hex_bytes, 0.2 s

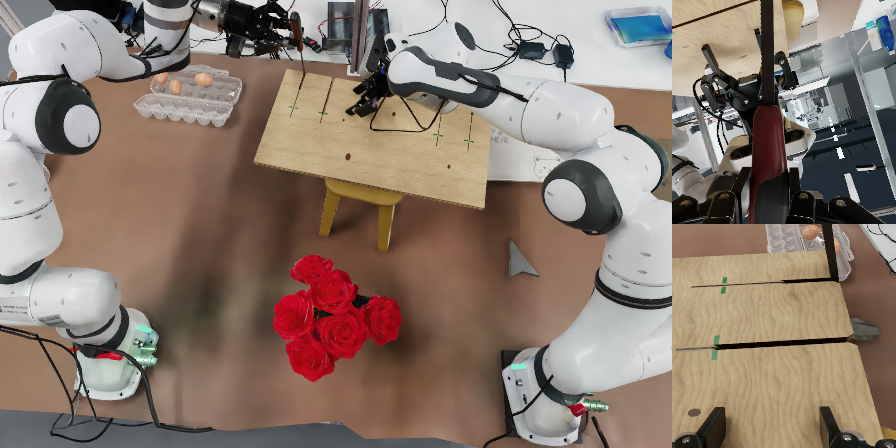R 61 939 823, -62 76 17, 26 0 96, 71. L -80 779 880, 97 16 -21, 24 -29 93, 30. Camera 1196, 2 90 44, 100 -2 0

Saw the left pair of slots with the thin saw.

80080080080080080033E8018007FA800800800FF7
